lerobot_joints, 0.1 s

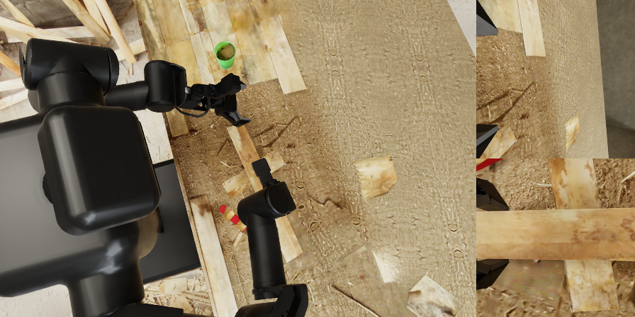R joints -51 -28 93 -101 3 68 48, 339 -87 25, -1 0 -100, 99 12 -1, 64. L joints 32 15 1 -137 11 44 1, 356 224 152, 80 -12 -58, -16 -99 -2, 107. Camera 218 -114 1064, 6 19 -98, 96 -28 0
{"right_j1.pos": -51.3, "right_j2.pos": -28.0, "right_j3.pos": 93.1, "right_j4.pos": -101.0, "right_j5.pos": 2.9, "right_j6.pos": 68.2, "right_j7.pos": 48.2, "right_grip.pos": 60, "left_j1.pos": 32.3, "left_j2.pos": 15.2, "left_j3.pos": 0.5, "left_j4.pos": -136.6, "left_j5.pos": 11.5, "left_j6.pos": 44.2, "left_j7.pos": 1.4, "left_grip.pos": 100}

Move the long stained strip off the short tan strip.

{"right_j1.pos": -49.1, "right_j2.pos": -31.3, "right_j3.pos": 89.0, "right_j4.pos": -102.4, "right_j5.pos": 1.5, "right_j6.pos": 70.5, "right_j7.pos": 46.7, "right_grip.pos": 47, "left_j1.pos": 32.3, "left_j2.pos": 15.2, "left_j3.pos": 0.5, "left_j4.pos": -136.6, "left_j5.pos": 11.5, "left_j6.pos": 44.2, "left_j7.pos": 1.4, "left_grip.pos": 100}
